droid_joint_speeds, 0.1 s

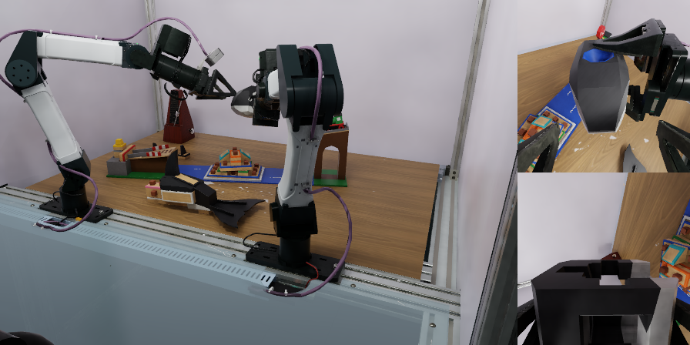R joints 34 69 48 2 2 98, 342 -85 249, 81 49 -33, -34 -7 -94, 82. L joints -47 73 65 -17 4 -15, 272 -6 280, 55 -72 -43, -68 -68 27, 82. Camera -722 -550 503, 85 38 -37, 41 -91 0

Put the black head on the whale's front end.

[0.00, -0.01, 0.01, -0.02, 0.00, 0.00, 0.23, 0.00, 0.00, 0.00, 0.00, 0.00, 0.00, 0.10]
